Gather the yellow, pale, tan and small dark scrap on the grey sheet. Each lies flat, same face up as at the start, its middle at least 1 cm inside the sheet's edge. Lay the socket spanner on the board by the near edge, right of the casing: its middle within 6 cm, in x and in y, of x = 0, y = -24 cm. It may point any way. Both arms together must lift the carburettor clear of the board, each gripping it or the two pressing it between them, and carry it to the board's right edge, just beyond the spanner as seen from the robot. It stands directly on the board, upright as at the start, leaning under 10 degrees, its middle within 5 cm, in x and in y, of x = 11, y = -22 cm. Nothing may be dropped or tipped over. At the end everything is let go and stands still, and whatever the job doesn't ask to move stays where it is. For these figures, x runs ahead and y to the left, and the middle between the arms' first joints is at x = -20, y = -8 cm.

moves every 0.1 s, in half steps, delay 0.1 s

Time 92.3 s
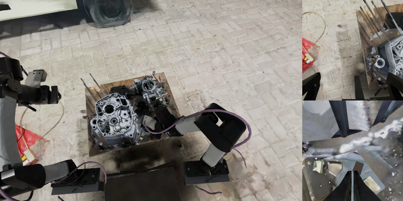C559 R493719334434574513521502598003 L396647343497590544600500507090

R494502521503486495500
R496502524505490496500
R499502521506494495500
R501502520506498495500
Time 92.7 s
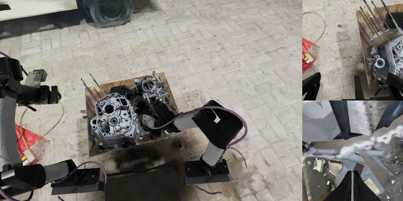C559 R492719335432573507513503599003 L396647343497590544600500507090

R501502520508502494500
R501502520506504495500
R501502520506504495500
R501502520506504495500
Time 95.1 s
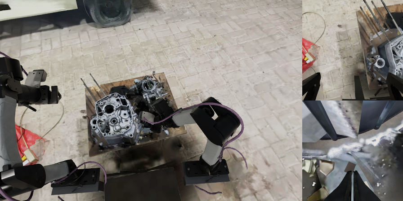C559 R492719340434575507511500599002 L396647343497590544600500507090

hold
R503492497
R505486496499500498500
R505474493
R506464492
R503452487497496503500
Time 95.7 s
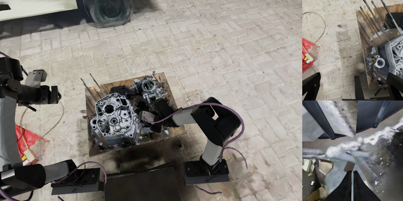C559 R493719341436576509513499599002 L396647343497590544600500507090

R492440484496492508500
R471422480502482522500
R457408476507474533500
R448420465507466541500
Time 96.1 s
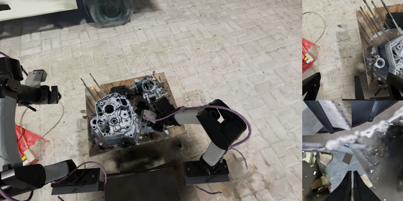C559 R496716341439579510514499599002 L396647343497590544600500507090

R445432455506462545500
R449454451503466539500
R457470450501470533500
R462474456500476528500
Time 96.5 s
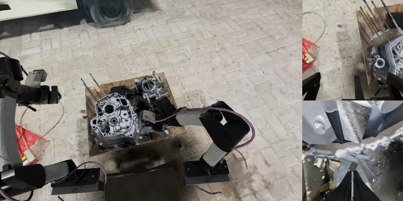C559 R493712339431572506506497600002 L396647343497590544600500507090

R465478461496478524500
R469482459494480521500
R470484460494480518500
R471486459494482518500
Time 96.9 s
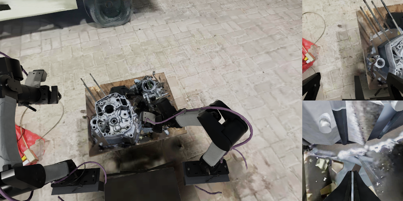C559 R492713338429571505503497600002 L396647343497590544600500507090

R473488458493482516500
R474484459494482518500
R472478463494484518500
R472474466495484519500
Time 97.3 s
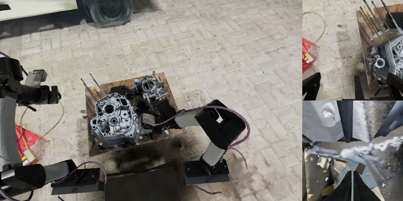C559 R492716336430571503502498600002 L396647343497590544600500507090

R472472466495484519500
R473472468494484518500
R475474466494484518500
R476474471494486515500
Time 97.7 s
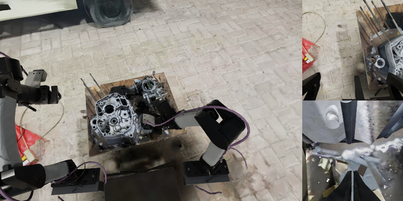C559 R491715335429570502500497600002 L396647343497590544600500507090

R482478478496490514500
R489480486496494511500
R494484492498496507500
R496488498
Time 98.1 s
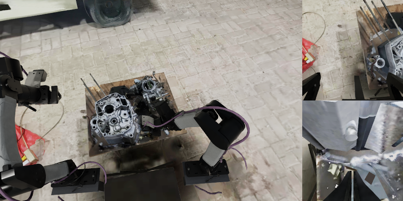C559 R489714332425566497496500600002 L396647343497590544600500507090

R498492501
R500496503
hold
hold
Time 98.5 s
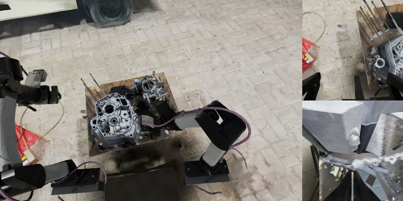C559 R488712332424565496495500600002 L396647343497590544600500507090

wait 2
R500500503500502500528
R500500503500502500528
R500500503500502500515
hold
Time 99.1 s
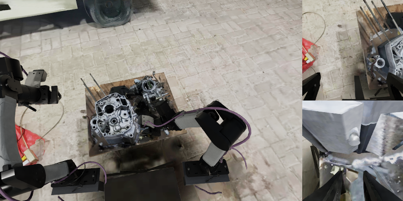C559 R488712332424565496495500600029 L396647343497590544600500507090

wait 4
R492500506504504502500
R485502510505508503500
R484508506505508503500
R489516499503506500500
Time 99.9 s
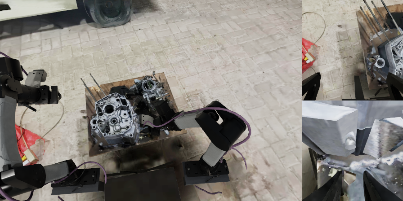C559 R487711333423564499497498600030 L396647343497590544600500507090

R498530494
R504538492
R508540491496500495500
R510538490495500494500
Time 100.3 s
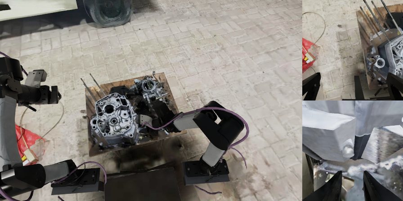C559 R485712333422563501499497600030 L396647343497590544600500507090

R508536491495500494500
R510538490495500494500
R511536488495500494500
R511530488495500494500
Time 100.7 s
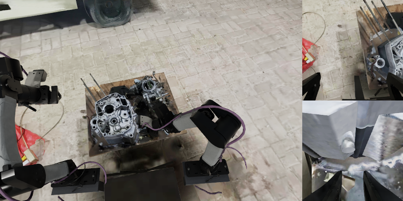C559 R486715333423563501499497600030 L396647343497590544600500507090

R508524491496500495500
R508522491
R508522491
R508524491496500495500
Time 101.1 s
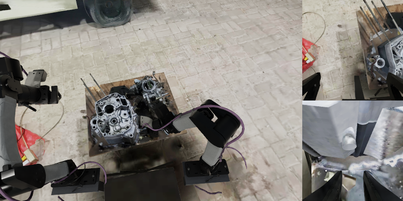C559 R486715333423564501499498600030 L396647343497590544600500507090

R508522491496500495500
R503514495
R500504497
hold
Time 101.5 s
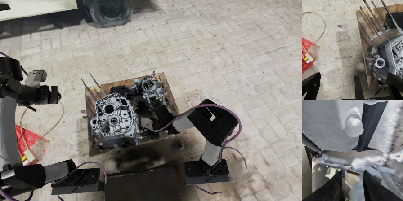C559 R487718332424565500499499600030 L396647343497590544600500507090

hold
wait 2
R500500500500500500495
R500500500500500500495
R500500500500500500495
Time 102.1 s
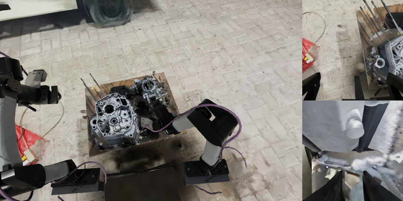C559 R487718332424565500499499600027 L396647343497590544600500507090

R500500500500500500495
R500500500500500500495
R500500500500500500495
R502500499499500498495
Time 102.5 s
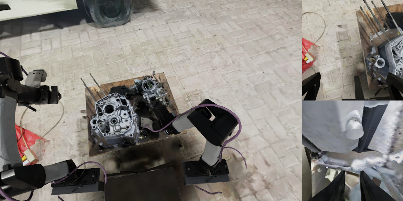C559 R487718332424565500499499600020 L396647343497590544600500507090

R502502499499500498495
R503502497499500498495
R503504497499500498495
R505504496497500497495
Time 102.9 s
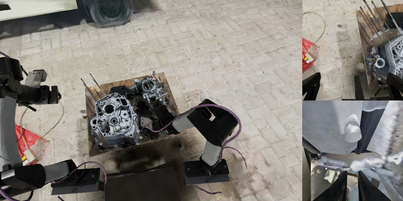C559 R486717332423564500499498600015 L396647343497590544600500507090

R505504496497500497495
R505506496497500497495
R506506495497500497495
R506508495496500495495
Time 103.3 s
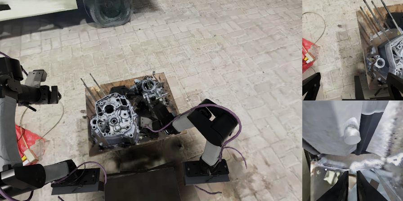C559 R486717332423564501499498600010 L396647343497590544600500507090

R506508495496500495495
R509510495496500495495
R511512494495500494500
R508510494
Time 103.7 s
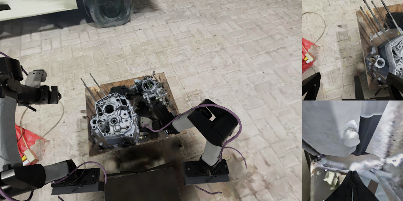C559 R486717332423564501499498600000 L396647343497590544600500507090

R508510494
R506508495
R507508496
R505508496
R505508496
R505508496
R506508498
R505506496
R505506496
R505506496
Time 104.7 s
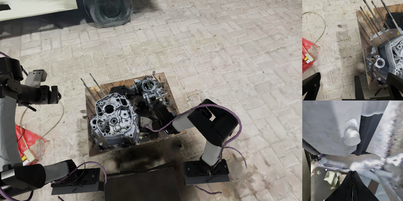C559 R486717332423564500499498600000 L396647343497590544600500507090

R505506496
R506496495
R508486491496500495500
R512472493
R512458495499498498500
R506456508
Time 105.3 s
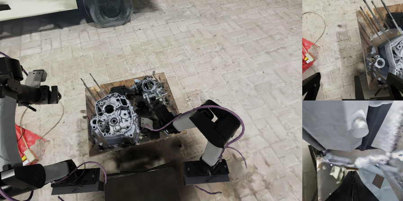C559 R489718329427568496499504600000 L396647343497590544600500507090

R493448524513498513500
R488444536518500519500
R485442538519500520500
R479440538520498525500
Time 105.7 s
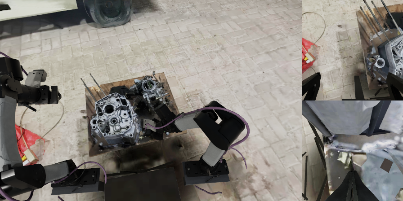C559 R493718328431572493500509600000 L396647343497590544600500507090

R474440534520498525500
R470442530519496523500
R468444527519496523500
R468444527519496523500
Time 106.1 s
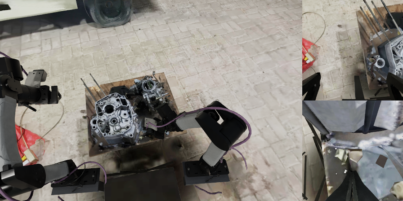C559 R495718329431573494500508600000 L396647343497590544600500507090

R466442528520496525500
R464442529520496525500
R467448529519498523500
R472460526515498519500
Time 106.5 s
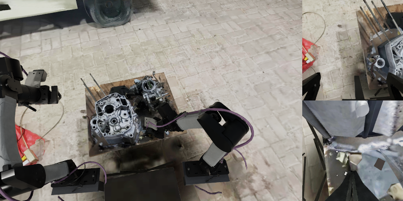C559 R493715329429570495499506600000 L396647343497590544600500507090

R479474522511500514500
R486482517508500509500
R490488513507500505500
R494492508
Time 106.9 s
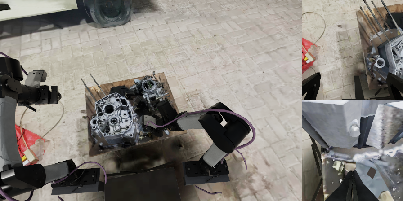C559 R491712332425566498498501600000 L396647343497590544600500507090

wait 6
R503504500
R503504500
R503504500
R503504500
R503504500
hold
hold
hold
R502500499500500500528
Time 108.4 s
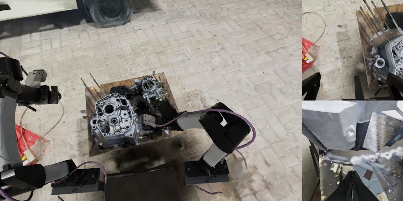C559 R490711332424565499498499600000 L396647343497590544600500507090

R502500499500500500528
R502500499500500500518
hold
hold
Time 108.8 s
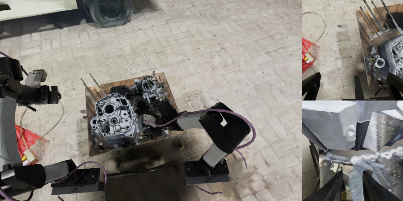C559 R490711332424565499498499600028 L396647343497590544600500507090

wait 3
R488504495501496502500
R475508492501492502500
R471514493503492503500
R468520493503490503500
R477524498503494503500
R483524501
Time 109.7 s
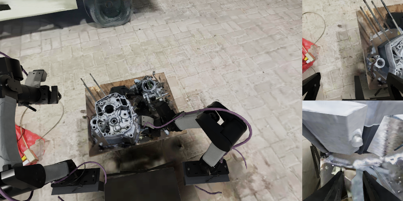C559 R488713331424565497495499600028 L396647343497590544600500507090

R487518503
R492520499500498500500
R496524495
R499528493496498498500
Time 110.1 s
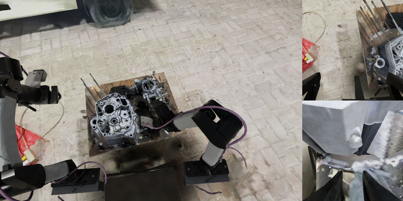C559 R487714332424565497494498600028 L396647343497590544600500507090

R499526493
R499522493
R499516493
R499516493
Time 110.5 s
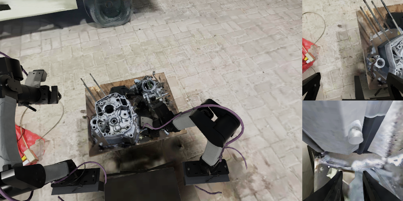C559 R487716332424565497494498600028 L396647343497590544600500507090

R501516492
R501516492
R501514492
R501508492
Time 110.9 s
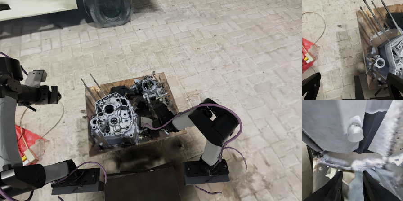C559 R487717332424565497494499600028 L396647343497590544600500507090

R498502494
R499502496
hold
hold
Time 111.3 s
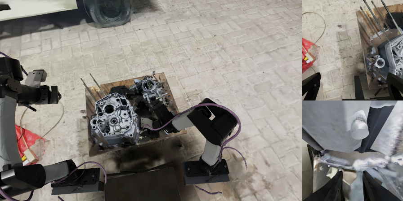C559 R487718331424565496494499600028 L396647343497590544600500507090

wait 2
R502502496498500494500
R502504493500502490500
R501506494500500490500
R498502501501502492500
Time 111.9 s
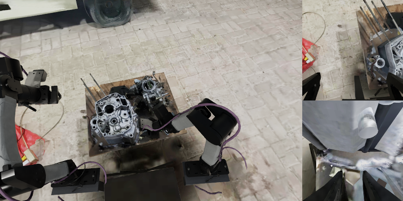C559 R487718330425566494493500600028 L396647343497590544600500507090

R501500507502504493500
R501500507502504493500
R501498507503504495500
R501498507503504495500
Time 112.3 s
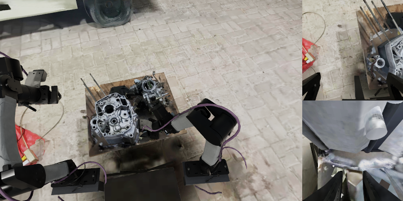C559 R487719329426567494492500600028 L396647343497590544600500507090

R501498507502504496500
R501498507
R501498507
R501498507
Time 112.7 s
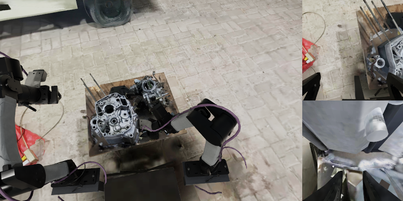C559 R486719329426568494492500600028 L396647343497590544600500507090

R501498507
R501498507
R501498504
R501498504
R501498504
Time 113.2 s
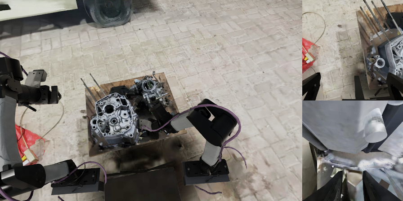C559 R486719329427568495493500600028 L396647343497590544600500507090

hold
hold
R499498498500498500495
R499498498500498500495
R499498498500498500495
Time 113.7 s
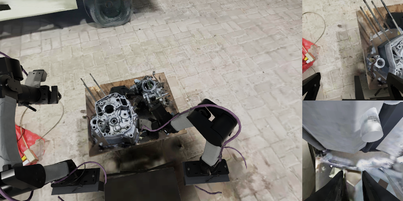C559 R487719330427569496494499600025 L396647343497590544600500507090

R500500497500498500495
R500500497500498500495
R499500498500498500495
R499500498500498500495
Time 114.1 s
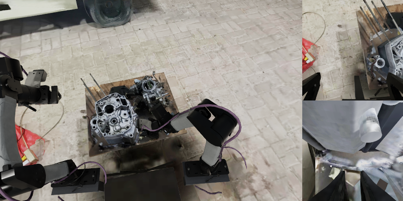C559 R487719330427569496494500600021 L396647343497590544600500507090

R499500498500498500495
R499500498500498500508
hold
hold
